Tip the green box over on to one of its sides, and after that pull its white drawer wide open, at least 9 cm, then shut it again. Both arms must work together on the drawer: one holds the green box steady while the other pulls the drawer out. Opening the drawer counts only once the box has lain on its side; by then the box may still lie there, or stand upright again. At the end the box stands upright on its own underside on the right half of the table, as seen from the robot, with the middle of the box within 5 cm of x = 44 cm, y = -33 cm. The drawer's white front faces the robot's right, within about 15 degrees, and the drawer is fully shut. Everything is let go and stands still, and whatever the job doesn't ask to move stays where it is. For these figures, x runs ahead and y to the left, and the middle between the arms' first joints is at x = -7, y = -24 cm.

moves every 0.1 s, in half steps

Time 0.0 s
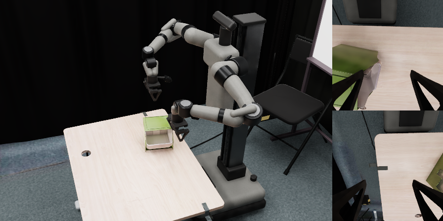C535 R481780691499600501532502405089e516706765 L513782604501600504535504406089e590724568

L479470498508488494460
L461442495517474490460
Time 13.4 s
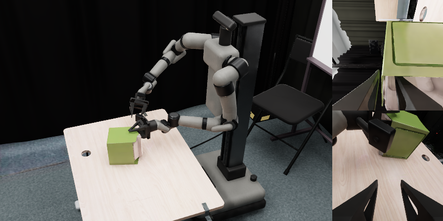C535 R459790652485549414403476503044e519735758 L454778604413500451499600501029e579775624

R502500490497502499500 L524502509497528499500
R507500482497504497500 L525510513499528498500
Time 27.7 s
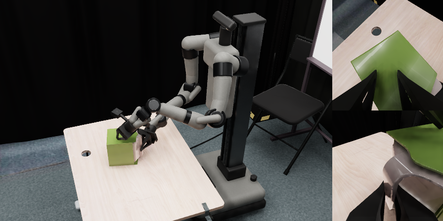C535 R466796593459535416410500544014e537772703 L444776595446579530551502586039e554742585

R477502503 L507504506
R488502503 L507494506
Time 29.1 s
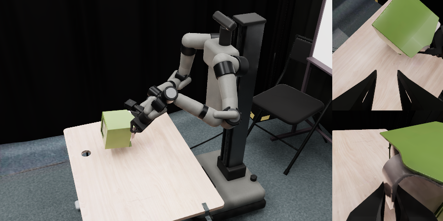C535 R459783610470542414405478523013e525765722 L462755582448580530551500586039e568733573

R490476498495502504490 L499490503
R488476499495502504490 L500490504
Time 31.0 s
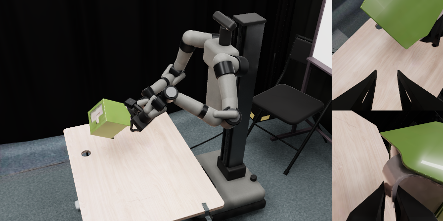C535 R443777613456531416432427509013e515756726 L462754583448580531551500586039e568733573

R462506528533474569490e457450521
R471518533536468567490e458446523
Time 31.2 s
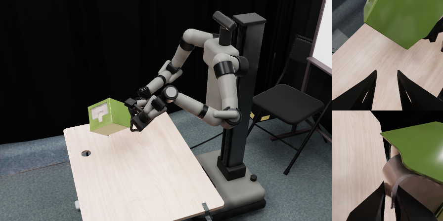C535 R441777615457530415446416498013e512753728 L462754583448580531551500586039e568733573

R477530543542462565490e460442522
R482544558546460559490e462438523
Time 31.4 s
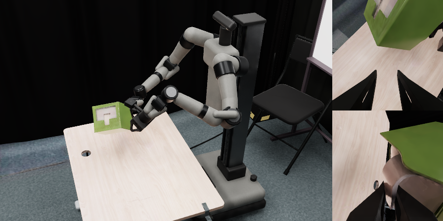C535 R439780619464534413475407474013e507746730 L462754583448580531551500586039e568733573

R484556577550460548490e467438523
R481564596552460538490e470438522
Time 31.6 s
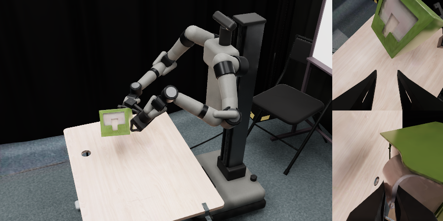C535 R439786626472543414496410456013e504740732 L462754583448580531551500586039e568733573

R478566613553464531490e476440519
R476564624552468523490e479442518
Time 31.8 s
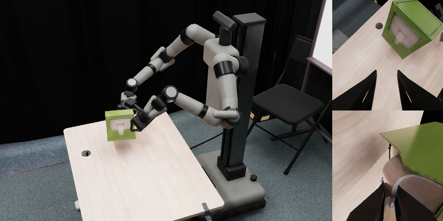C535 R438791634477553418509417444013e502735733 L462754583448580531551500586039e568733573

R476554629549474516490e483448516
R476542624544480511490e489454514
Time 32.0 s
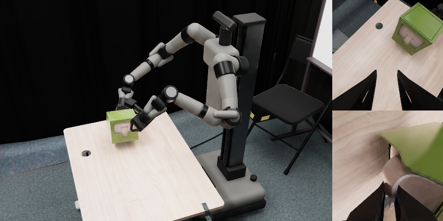C535 R436798650483569429522433429013e500729735 L462754583448580531551500586039e568733573

R480528607536486506490e492462512
R485520585526492504490e495472509
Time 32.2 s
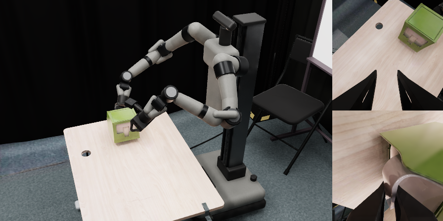C535 R436800658486575435527440425013e499726736 L462754583448580531551500586039e568733573

R487512556516496502490e498484505
R491506528506500499490e499494503
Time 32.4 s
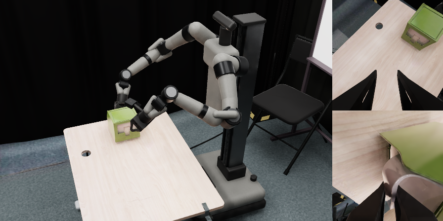C535 R435802663487579440529445422013e499724737 L462754583448580531551500586039e568733573

R493502510
R493498503
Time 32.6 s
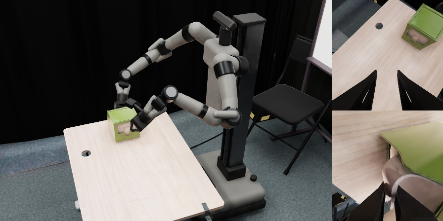C535 R435802664487579441529446421013e499724737 L462754583448580531551500586039e568733573

R493498503
R493498503
R493500503
R493500503
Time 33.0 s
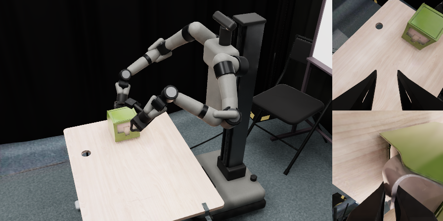C535 R435802664487579440529445421013e499724737 L462754583448580531551500586039e568733573

R497500503
hold
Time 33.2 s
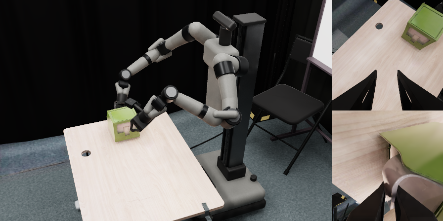C535 R435802664487579440528445421013e499724737 L462754583448580531551500586039e568733573

R497502503
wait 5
R500506500
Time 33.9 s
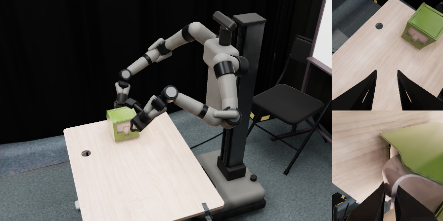C535 R434802664487579440528445421013e499724736 L462754583448580531551500586039e568733573

R501512497
R505516496
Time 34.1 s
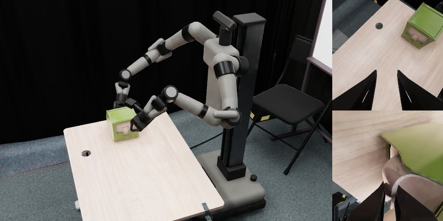C535 R434803665486579441528446421013e499725736 L462754583448580531551500586039e568733573

R507516490
R505510491500500500524
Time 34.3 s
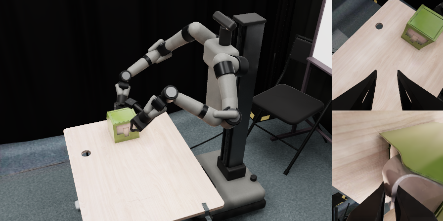C535 R434804664486579440528445421014e499726736 L462754583448580531551500586039e568733573

R504506494500500500524
R505506498500500500520
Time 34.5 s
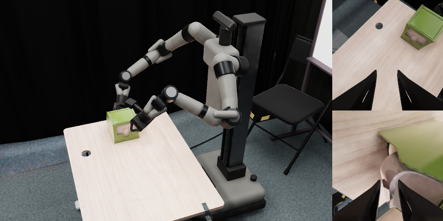C535 R434804664485578440528445421034e499726736 L462754583448580531551500586039e568733573

R506508499
R506506499
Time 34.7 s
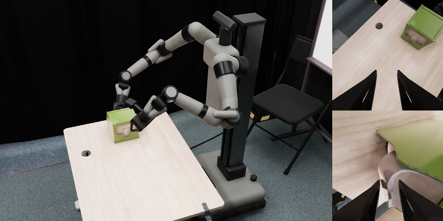C535 R433803664485578439528445422035e499726736 L462754583448580531551500586039e568733573

R507508501
R506508504
R508492514
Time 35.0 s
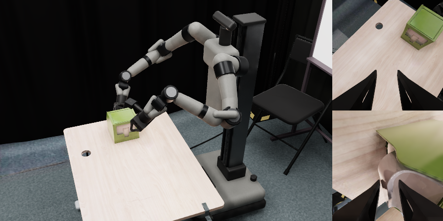C535 R434803663485578439529444422035e499725736 L462754583448580531551500586039e568733573

R511474524
R509452540
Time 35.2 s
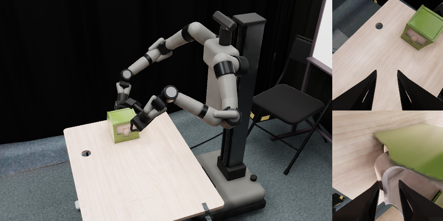C535 R436800664486577438528443423035e500723739 L462754583448580531551500586039e568733573

R504438549
R501420546505500502507
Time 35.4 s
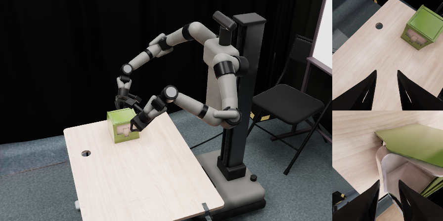C535 R436795667486577438528443423035e501720743 L462754583448580531551500586039e568733573

R503414542504500500507
R504406533504500500511
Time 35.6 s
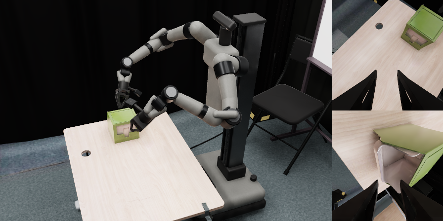C535 R437786671486577438528443423042e502714747 L462754583448580531551500586039e568733573

R502402530504500500508
R501440517503500501505
